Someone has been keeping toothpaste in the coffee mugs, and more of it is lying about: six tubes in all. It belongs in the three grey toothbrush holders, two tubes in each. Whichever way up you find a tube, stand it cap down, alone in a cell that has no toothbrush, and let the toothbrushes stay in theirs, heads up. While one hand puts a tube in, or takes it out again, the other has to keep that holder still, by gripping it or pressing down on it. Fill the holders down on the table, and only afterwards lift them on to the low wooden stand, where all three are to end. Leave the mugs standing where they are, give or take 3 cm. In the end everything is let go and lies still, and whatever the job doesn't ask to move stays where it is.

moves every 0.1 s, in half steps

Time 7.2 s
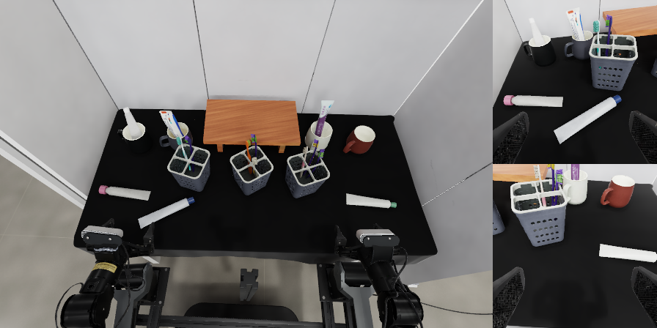C560 R579674303502550587600494501100 L428667302502548587600507494100

R499486522497500500470 L514494518500510497460
R501470543492500501470 L528486533502518494460
R501456566490500500483 L542480551503526492460
R500444577493500502500 L554476558506532489460
R500446577494500501500 L557476557504532488460
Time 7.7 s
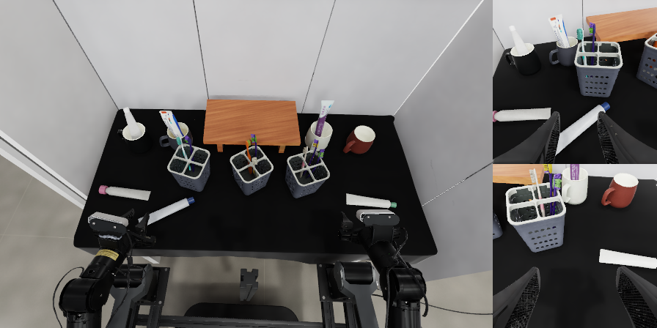C560 R579669312502557582600495501071 L433665309514548586598505481028

R499450582496500502500 L562476558504532488470
R500454584494500501500 L564476558504532488485
R500456587494498501500 L567474557507532488500
R499458589494500501500 L573474556508532486500
R499462589 L576474556508530486500
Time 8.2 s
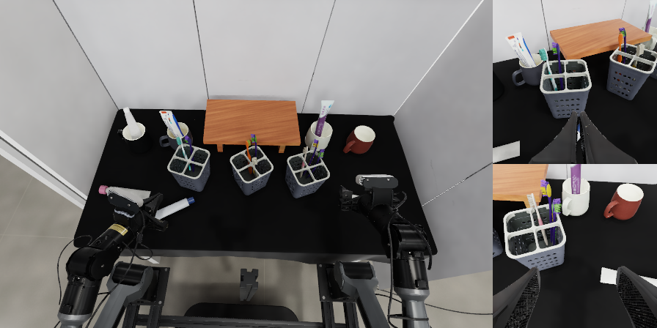C560 R579662329501563578600496502071 L446662320537545581591499459001

R499464589497500500500 L580476554507528488500
R502472564 L556480539507518490500
R500474564500500500500 L558478536507516490500
R499476572500500500500 L564476538507518490500
R499474586497500500500 L578476543507520490500
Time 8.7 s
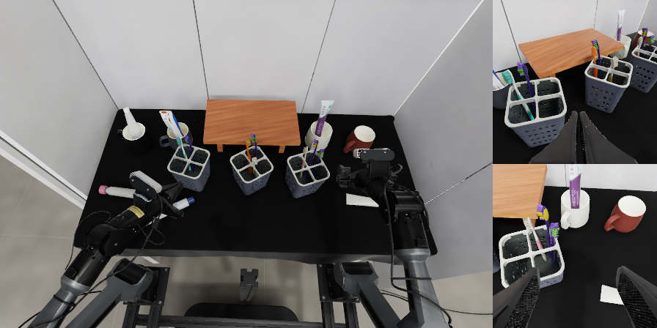C560 R579658343501566575600496502071 L460660328552542575583496445001

R498478566 L558478533509516492500
R498480566 L563480529507514490500
R498484573499500502500 L573482526507514490500
R497480585 L585482530506516489500
R497482565 L562482524506510492500
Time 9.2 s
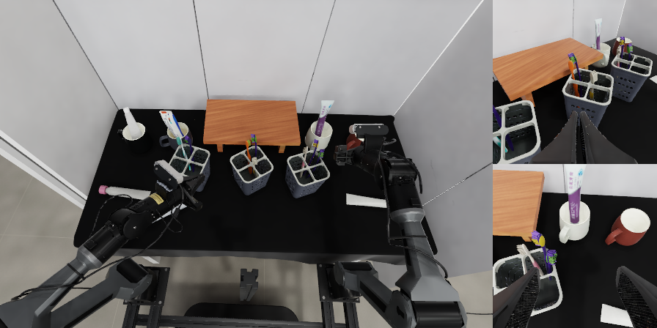C560 R579657357501569573600496502071 L474659334562538569576495435001

R497488568502500501500 L565486520505508494500
R497484575 L574492518505508494500
R496484586500500503500 L586494519505510494500
R496488566 L564492515504506495500
R496490566 L566494512504504495500
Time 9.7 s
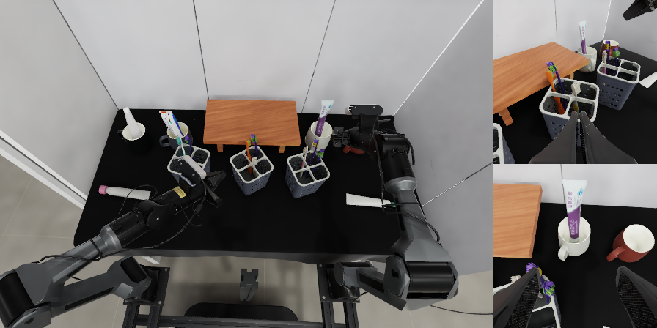C560 R579656371501570572600497502071 L488661337567537564571494429001

R495492571 L574498508504504495500
R495494584 L587500507504504498500
R494494565 L564498508
R494496565503502502500 L562500504
R494498572 L570504500501498498500
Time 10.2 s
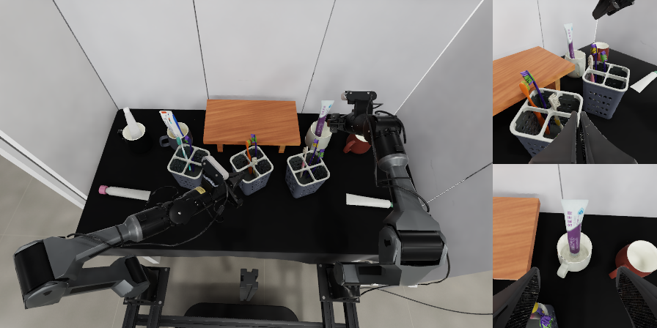C560 R579657384500571571600498502071 L502663337570536562568495427001

R494500585 L584508497
R494500565 L563504499
R496504559 L562504496503498500500
R496508559 L569506494
R497512568 L584510490502498501500
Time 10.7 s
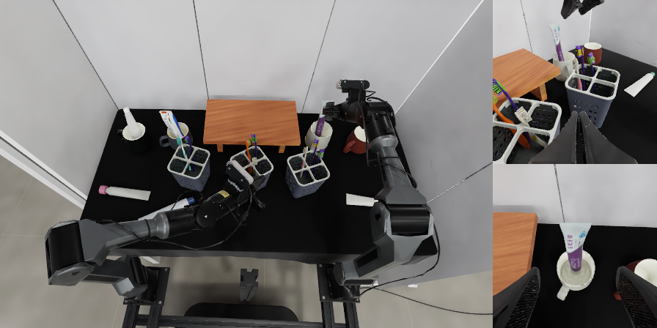C560 R578661397500571570600499501071 L517666335570536562567497426001

R496508552 L562508494
R496512539 L562508494502496501500
R496514532 L568512493
R498518533 L582514491504496501500
R497510528 L560512492
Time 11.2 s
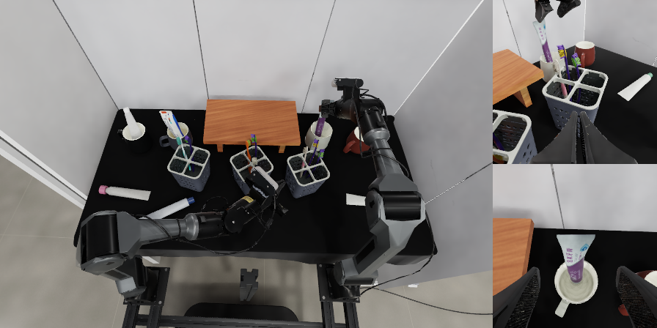C560 R578666403500571570600499501071 L531670334568536563568499427001

R499500519 L556512502
R499492512 L553510509501496498500
R498488509 L553510512
R498488509 L546510509501496498500
R498490509 L534506505
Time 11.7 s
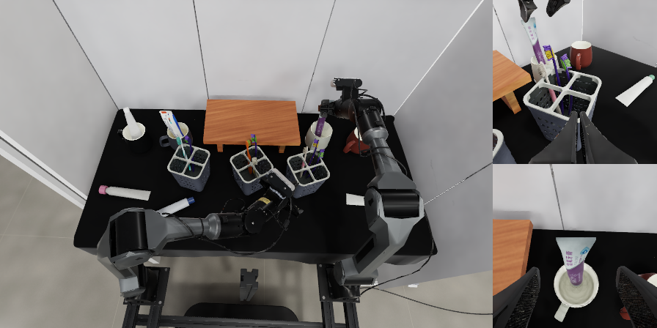C560 R578666404500571571600499501071 L541673335567536565569501428001

R500492507 L524504508
R499496504 L519502511
L518500513
L515500516
L515500516
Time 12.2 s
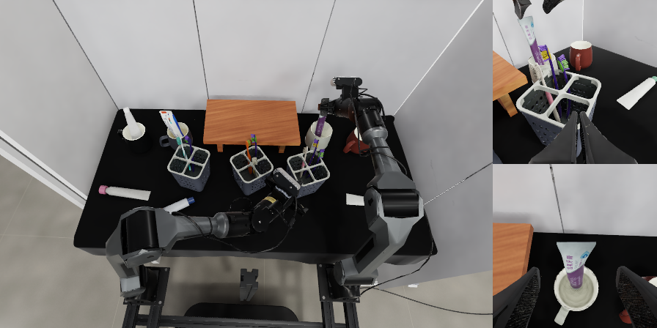C560 R577666405500570572600498501071 L544675337566536565570501429001

L515502516
L515502514
L512500507
L510498503
L507496500
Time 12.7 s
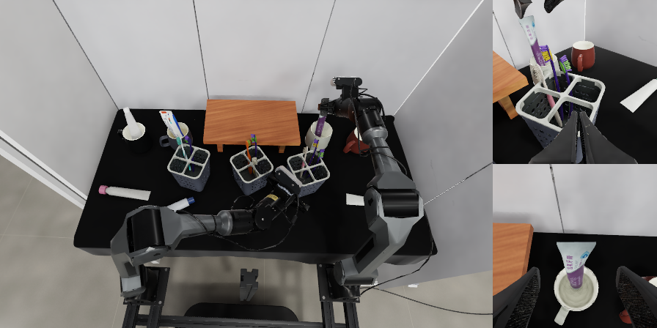C560 R577666405500570572600498501071 L546676339566536566571502429001

L507496500
L506496499
L506496499
L506496499
L503498500
hold
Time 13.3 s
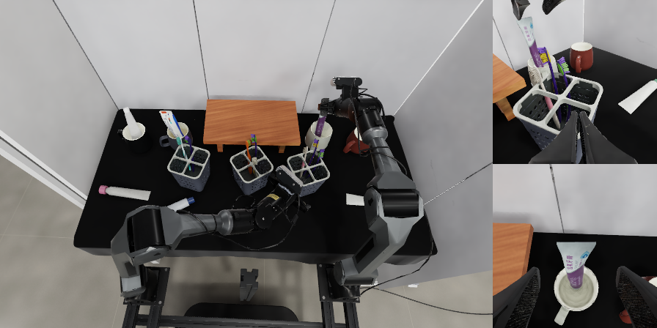C560 R577666405500570572600498501071 L547675339567536566570501429001

hold
hold
R498520516493500502500 L510516510
R496538532489498504500 L519530519
R495538526488498503500 L517528517
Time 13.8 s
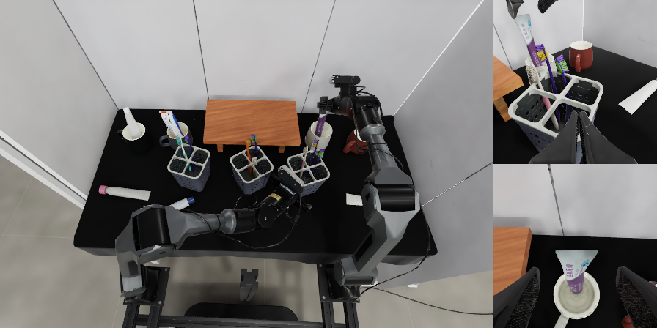C560 R577668409500571571600499501071 L548678341567536565570501428001

R495542521488498503500 L510524510
R497536518490498503500 L504518505
R497532518492498501500 L502514501
R497524510493498502500 L499510502
R498522509 L496512502
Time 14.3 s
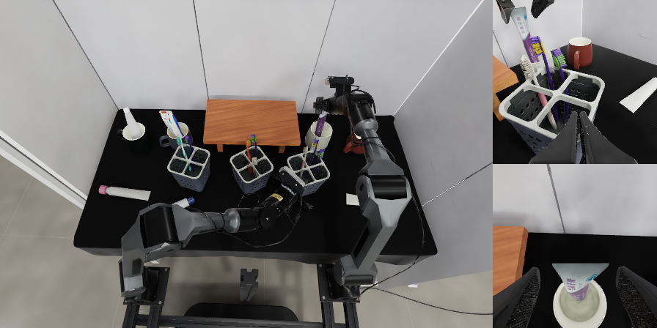C560 R576675413499574568600500502071 L550682342567536565569500428001

R498518506 L494516501
R500518507 L493520502
R500514507 L493518502
R500512507 L492518504
R500510507 L492518504
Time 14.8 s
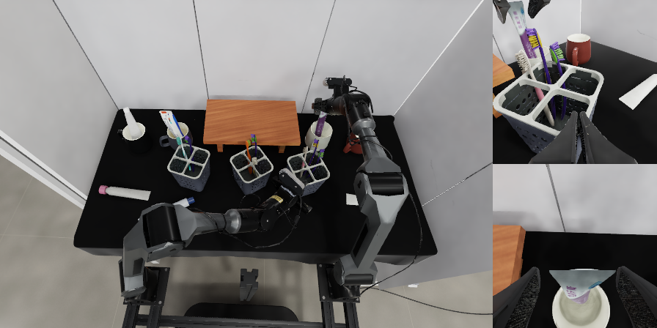C560 R576678415498575566600501502071 L550684341568536564569499427001

R500508507 L492520504
R500506507 L492520504
R499502504 L492520504
L490520503
R500498500500498500460 L490520503499496504500
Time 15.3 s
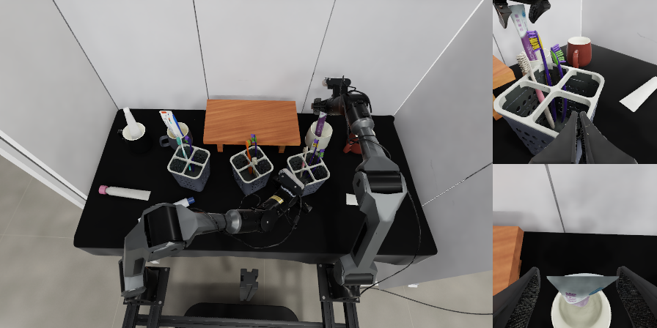C560 R576679416498575566600501502063 L550684342568534565569499428001

R500498500500498500460 L490520503499496504500
R500500500500500500460 L490520503501498506500
R501500498500500500460 L492518501
R501500498500500500460 L493518500
R501500498500500500460 L496518499498500503505
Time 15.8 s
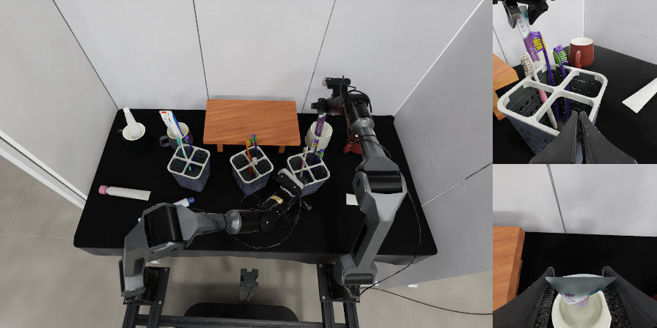C560 R576679416498575566600501503043 L550684342567533566570500429001

L497516498498500503505
L498516496
L498516496
L497514498
L498514496
L500514497
L500514497
L500514497
R502480494 L500514497
R503462490 L499514494
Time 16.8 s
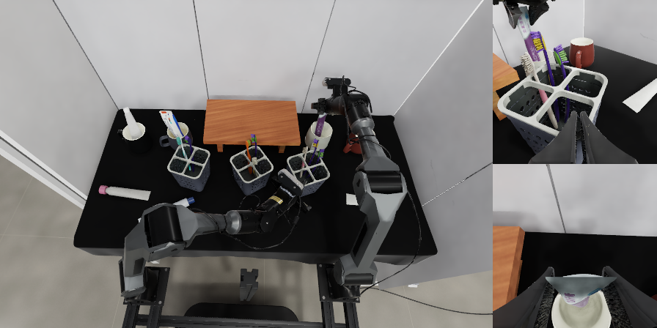C560 R576679416498575566600501503043 L549684342567533566570501429002

R505428484 L499514494
R505398479 L500514497
R507370473 L500514497
R507362468 L500514497
R485368459506494502490 L499514494
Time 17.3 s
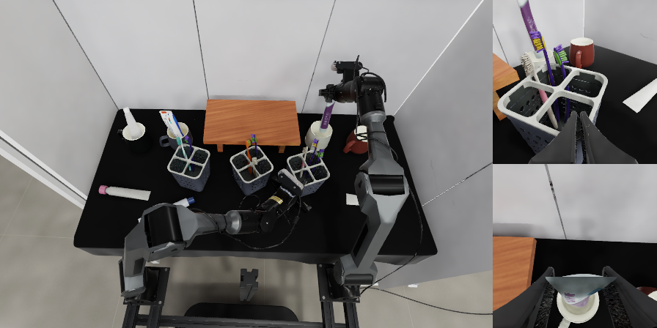C560 R577658413498574567600501503043 L549684342567533566570501429002

R463380455513486502490 L499514494
R445408450512478504490 L501514496
R435426447512474504490 L500514497
R430440443509472504490 L500514497
R431454439508472503490 L500514497
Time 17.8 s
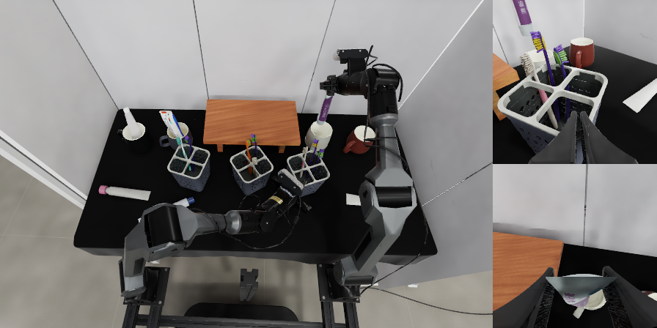C560 R568641403486568572599502516043 L549684342567533566570501429002

R432460437505472504490 L500514497
R435460437506474502490 L500514497
R436460435508472503490 L501514496
R435464430508472503490 L499514494
R438466429506472505490 L498514496
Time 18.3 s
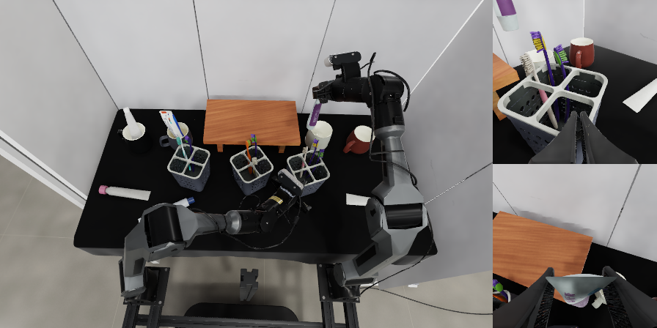C560 R556634391472565571594503534043 L549684342567533566570501429002

R439470428508472503490 L500514497
R444472424508470503490 L500514497
R445476422507470500490 L498514496
R456484418506470499490 L501514496
R464496411505470496490 L501514496
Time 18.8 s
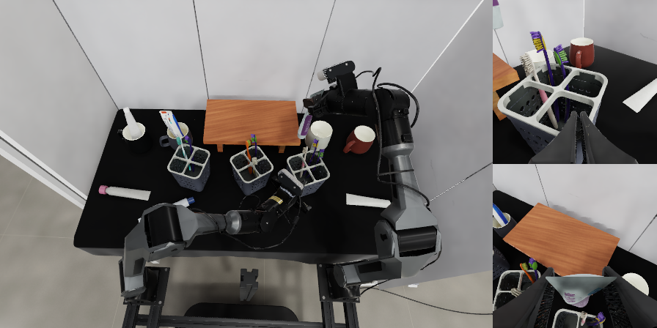C560 R546630376459561567586502551043 L549684342567533566570501429002

R471504411502470494490 L498514496
R484524431500476493490 L500514497
R493538452498484493490 L500514497
R500544470496488495490 L498514496
R503536482500492497490 L499514494
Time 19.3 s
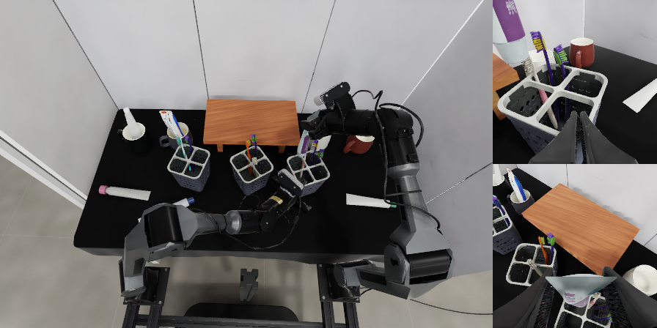C560 R544636364453564560578499563043 L549684342567533566570501429002

R503518490 L499514494
R499512494 L500514497
R497510498 L500514497
R497512500 L500514497
R497512500 L501514496
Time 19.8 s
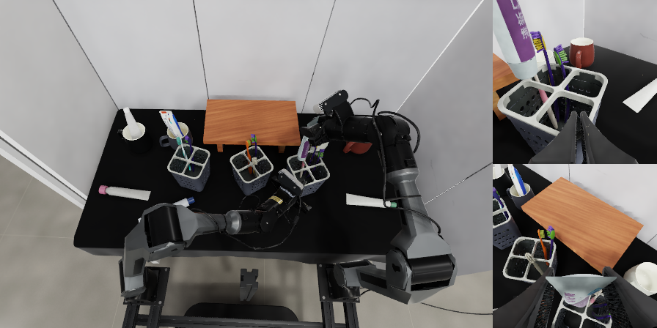C560 R545640363452564560577498564043 L549684342567533566570501429002

R497512500 L501514496
R497512500 L501514496
R497510500 L500514497
R497504500 L500514497
L500514497
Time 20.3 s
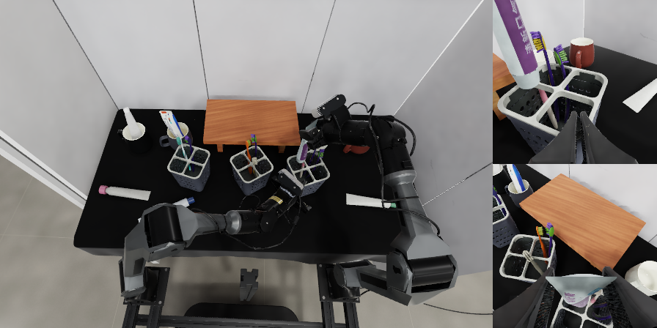C560 R545644363452564560577498564043 L549684342567533566570501429002

R497494498 L501514496
R497494498 L499514494
R498494499 L499514494
L500514497
L500514497
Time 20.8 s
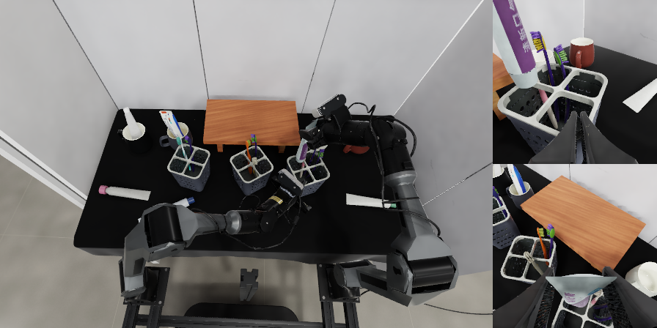C560 R545643363452564560577498564043 L549684342567533566570501429002

L500514497
L500514497
R499512502499502502490 L501514496
R498528503499506504490 L499514494
R498540503498506503490 L499514494
R496544505 L500514497
R495546504 L500514497
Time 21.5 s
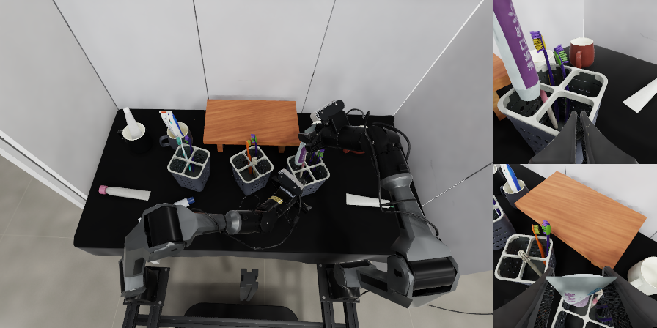C560 R545649363453564561579500561043 L549684342567533566570501429002

R492548501500498497490 L500514497
R492558501499498494490 L501514496
R492568501499498494490 L501514496
R494574501498498493490 L499514494
R494574501498498493490 L500514497
